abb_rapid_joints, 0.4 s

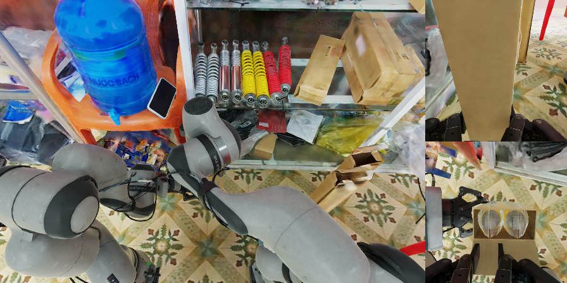R joints 13 -35 27 -138 15 106 22, 275 -11 375, 3 0 -100, 15 -99 1, 29. L joints -45 -7 27 -166 -105 125 159, 305 0 174, 12 -90 -41, -99 -13 -1, 53. Camera -119 -43 1143, 56 0 -83, -1 -100 -1
T_ROB_R: MoveAbsJ [13.0,-35.1,27.2,-137.9,15.2,106.2,22.4], vmax, fine, tool0;
T_ROB_R: g_MoveTo 29.4;
T_ROB_L: MoveAbsJ [-44.7,-6.7,26.8,-165.9,-104.6,124.5,159.3], vmax, fine, tool0;
T_ROB_L: g_MoveTo 53.0;

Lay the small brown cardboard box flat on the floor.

T_ROB_R: MoveAbsJ [10.6,-29.9,26.7,-131.6,13.5,103.9,22.1], vmax, fine, tool0;
T_ROB_R: g_MoveTo 29.0;
T_ROB_L: MoveAbsJ [-44.9,-4.5,26.8,-164.8,-104.2,123.5,159.1], vmax, fine, tool0;
T_ROB_L: g_MoveTo 12.3;
